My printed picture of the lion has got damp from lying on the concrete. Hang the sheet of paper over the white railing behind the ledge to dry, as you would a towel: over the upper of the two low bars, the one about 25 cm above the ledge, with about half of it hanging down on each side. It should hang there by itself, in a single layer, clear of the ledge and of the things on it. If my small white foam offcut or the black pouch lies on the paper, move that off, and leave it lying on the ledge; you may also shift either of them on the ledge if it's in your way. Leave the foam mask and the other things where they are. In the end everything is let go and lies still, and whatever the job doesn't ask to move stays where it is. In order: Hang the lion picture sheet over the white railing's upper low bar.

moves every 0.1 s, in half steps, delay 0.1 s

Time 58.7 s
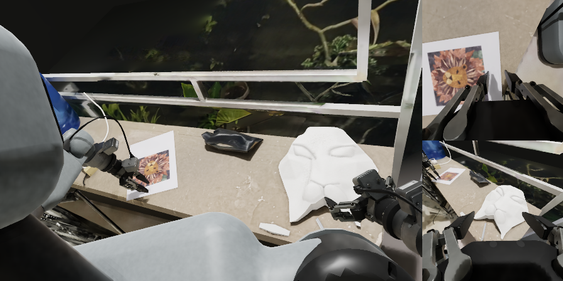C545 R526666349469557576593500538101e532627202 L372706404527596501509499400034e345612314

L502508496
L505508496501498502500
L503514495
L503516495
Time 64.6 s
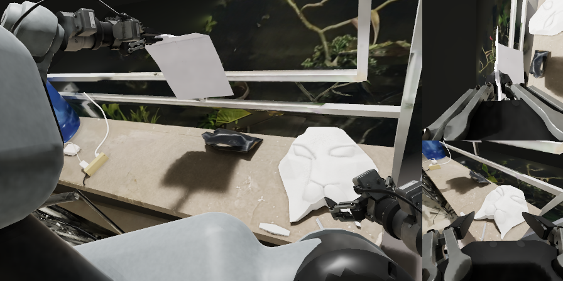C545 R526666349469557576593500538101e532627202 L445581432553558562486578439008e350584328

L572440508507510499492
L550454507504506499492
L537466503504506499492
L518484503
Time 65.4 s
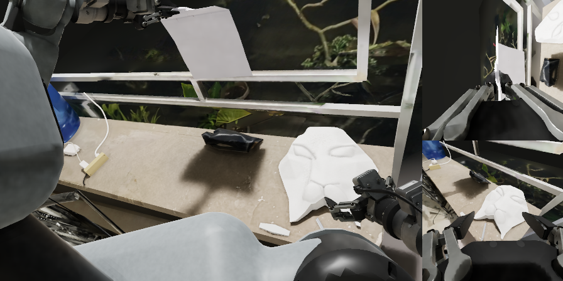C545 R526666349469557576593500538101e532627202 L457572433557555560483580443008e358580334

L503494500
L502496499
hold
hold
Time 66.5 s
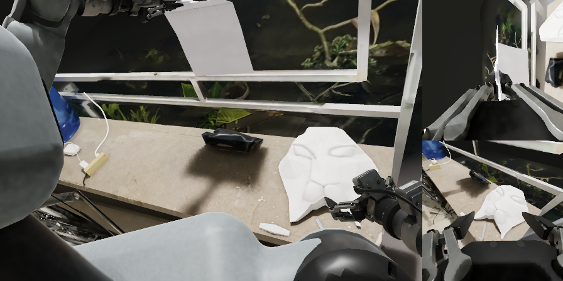C545 R526666349469557576593500538101e532627202 L462571441558554561482581445008e364577337

L513500549502500499492
L518498563
L524500569503500500492
L513500549
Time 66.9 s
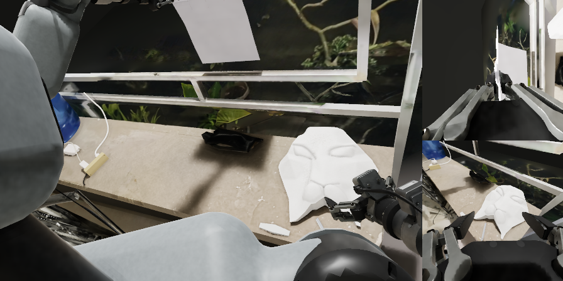C545 R526666349469557576593500538101e532627202 L467570452559552561482583447008e373574341

L510512549502498499492
L517520561504500499492
L518524553
L508542540502498499492
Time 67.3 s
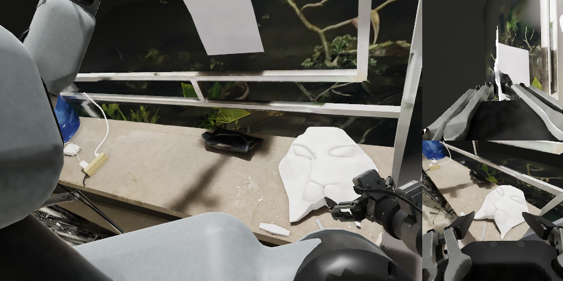C545 R526666349469557576593500538101e532627202 L471572462560550562482584449008e381573343

L504558533506498498492e498520501
L502566522e492520499
L498572510503500500492
L498570504506500498492
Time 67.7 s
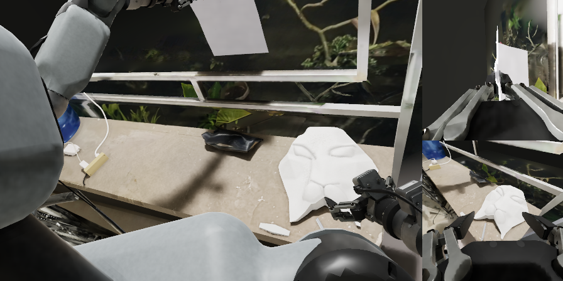C545 R526666349469557576593500538101e532627202 L472583467561545565485587454008e382578343

L497590500503500500492
L500564497
L499558496502500499492
L499566498506500498492
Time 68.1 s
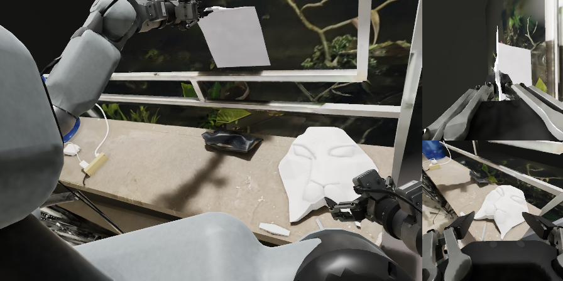C545 R526666349469557576593500538101e532627202 L472593467561543566485589456008e379585342

L497588497504500499492
L499566496e482524491
L496558485505500496492e473528486
L490562482510500497492
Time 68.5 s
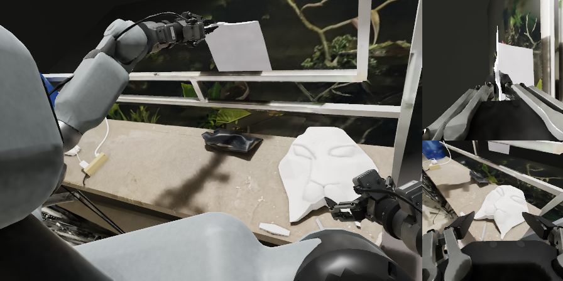C545 R526666349469557576593500538101e532627202 L471604467562538568488591460008e374593339

L491578476507500499492
L489568462510500497492
L485556450513502494492
L485558450512502495492
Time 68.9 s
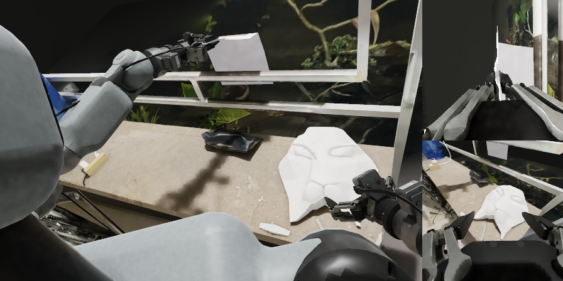C545 R526666349469557576593500538101e532627202 L468617460563530572490595469008e366602333

L485550448512502495492
L484544440513502494492
L480544444513500494492
L484550443513500494492
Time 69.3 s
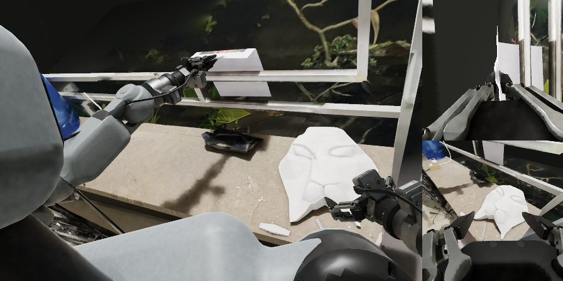C545 R526666349469557576593500538101e532627202 L464624450564519574495598480008e357611324

L484554443515502496492
L485558448510502497492
L486562455510500497492
L487564459513500497492
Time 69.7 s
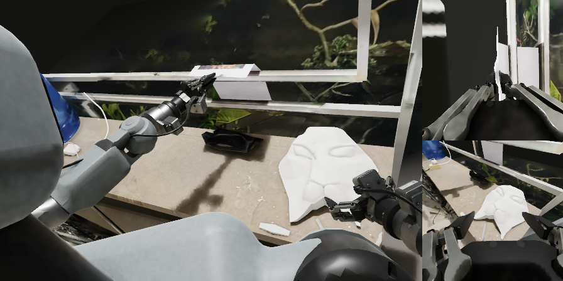C545 R526666349469557576593500538101e532627202 L461632441565508575498600491008e352618316

L486570465509500498492
L490574475507500499492
L492574484507500499492
L494574487504500499492
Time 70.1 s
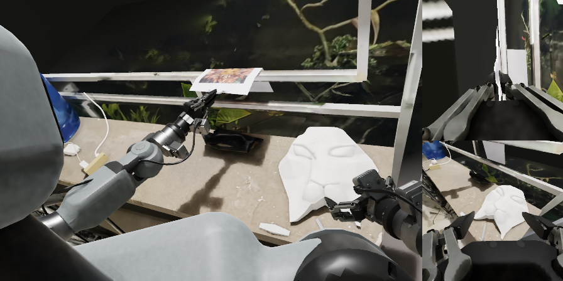C545 R526666349469557576593500538101e532627202 L459644435566500575500600500008e351624311

L495548491e511526485
L497540497501498502492e512522490
L497532503
L497536503
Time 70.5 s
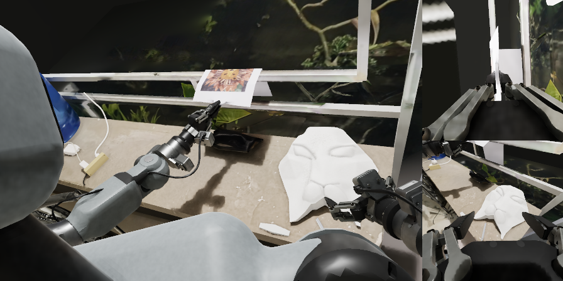C545 R526666349469557576593500538101e532627202 L459652434565498576500600502008e354628309

L497534500501500502492
L499528498
L499526498
L502520499
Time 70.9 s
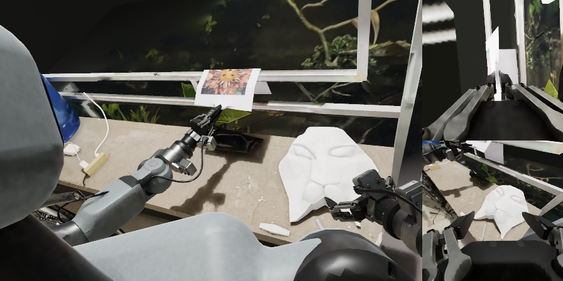C545 R526666349469557576593500538101e532627202 L458656435565498576500600503008e356629310

L503520500
L503522500
L500522500501500502492
L499516498
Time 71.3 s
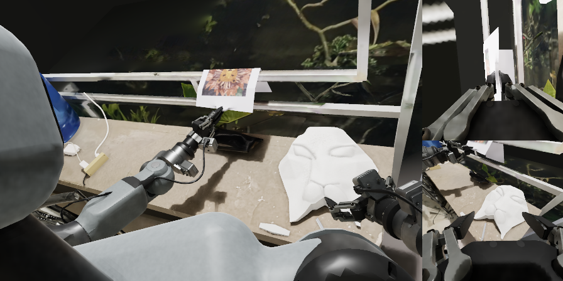C545 R526666349469557576593500538101e532627202 L459659435565497576500600504008e357630310

L500512497
L502506499
L502506499
L500506497
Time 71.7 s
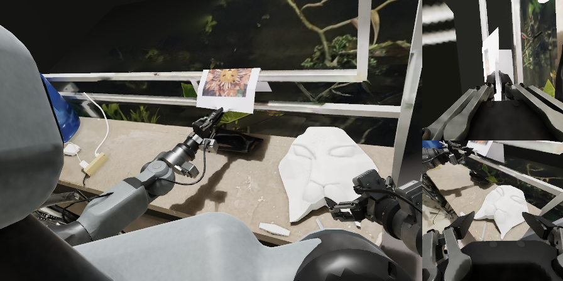C545 R526666349469557576593500538101e532627202 L459659435565498576500600504008e357630310

L500506497
L500506497
hold
hold
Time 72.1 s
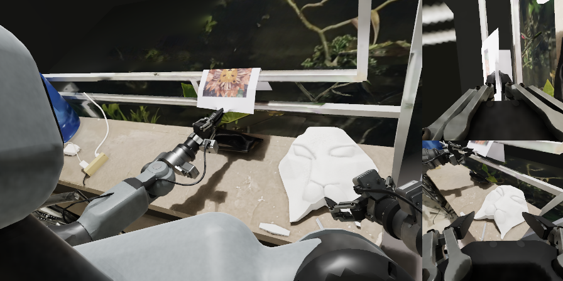C545 R526666349469557576593500538101e532627202 L459660435565498576499600503008e358631310

hold
hold
L502514506
L502526512500498503492
L506536516
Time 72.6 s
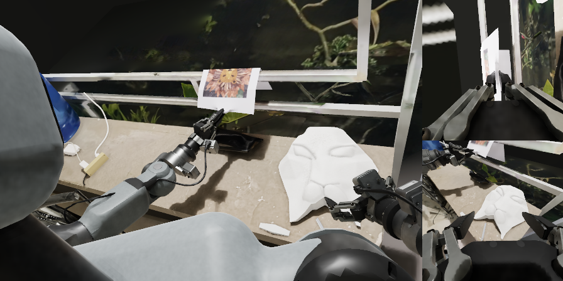C545 R526666349469557576593500538101e532627202 L459662436565498576499600503008e359631311

L505534519
L504530517500498503493
L502524514
L502516512
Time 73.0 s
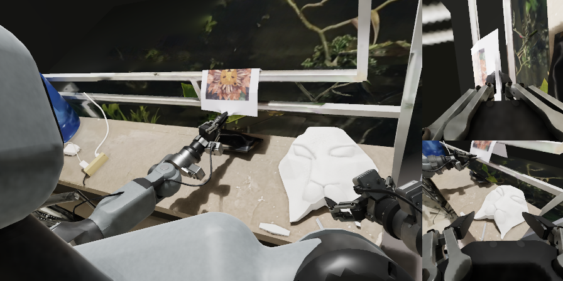C545 R526666349469557576593500538101e532627202 L460668439564499577497600503008e364633313

L502514512
L502512512
L503510510
L503508510501498502493
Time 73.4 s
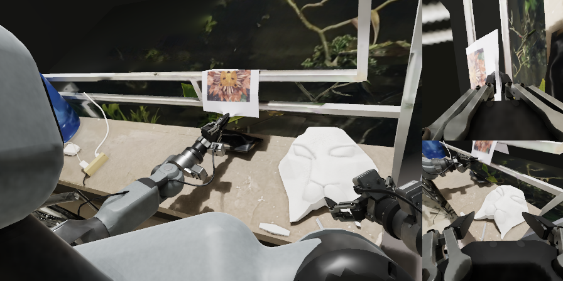C545 R526666349469557576593500538101e532627202 L461672441564500577497600503008e367634314

L503506510
L501502507
L498498504
L500496503
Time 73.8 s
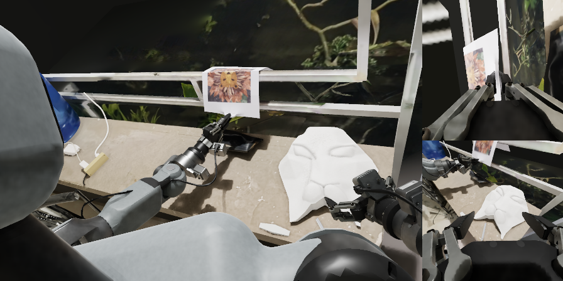C545 R526666349469557576593500538101e532627202 L461673442563500577496600503008e369634314

L501494502
L500494503
L500494503
hold
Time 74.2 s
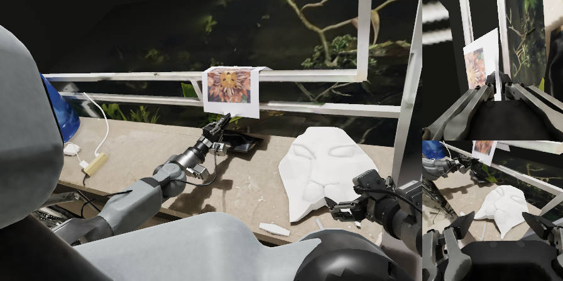C545 R526666349469557576593500538101e532627202 L461672442563500577496600503008e369634315

hold
hold
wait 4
L501498502
L501494504
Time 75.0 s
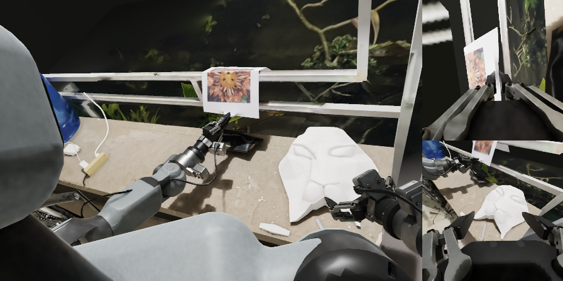C545 R526666349469557576593500538101e532627202 L461672442564500577496600504008e369634315

L502490506
L504488505
L503492503
L500496503
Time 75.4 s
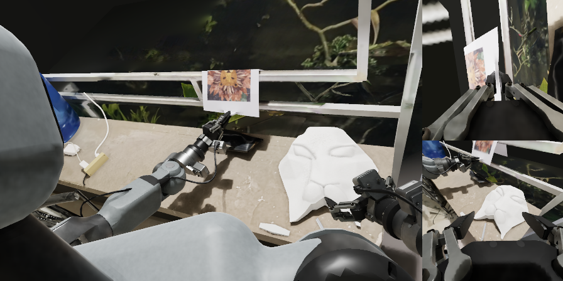C545 R526666349469557576593500538101e532627202 L462671442564500577496600503008e368633315

hold
hold
hold
hold
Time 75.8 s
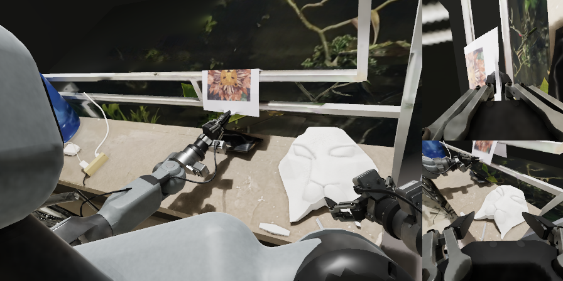C545 R526666349469557576593500538101e532627202 L462671443564500577496600504008e368633315

hold
hold
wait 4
L500500500500500500528
L500500500500500500528
